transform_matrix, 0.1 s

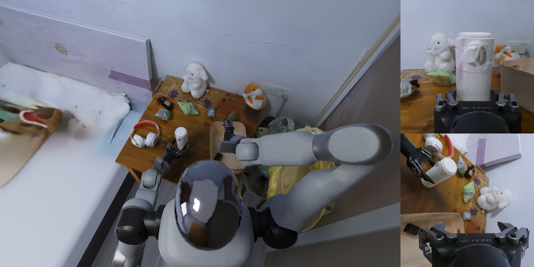R 437 -66 344, 70 29 -65, 70 -9 71, 101. L 510 134 104, 87 -46 -17, -47 -88 1, 66. Camera -113 9 1271, 50 2 -87, 2 -100 -1
right matrix: -0.146 0.696 0.703 0.437 0.953 -0.090 0.288 -0.066 0.264 0.712 -0.650 0.344; gripper: 0.101
left matrix: 0.154 -0.469 0.870 0.510 -0.072 -0.883 -0.463 0.134 0.985 0.009 -0.170 0.104; gripper: 0.066

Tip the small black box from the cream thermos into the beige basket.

right matrix: -0.144 0.697 0.703 0.437 0.954 -0.091 0.286 -0.067 0.263 0.712 -0.652 0.343; gripper: 0.102
left matrix: 0.159 -0.474 0.866 0.507 -0.070 -0.881 -0.469 0.132 0.985 0.014 -0.174 0.087; gripper: 0.025
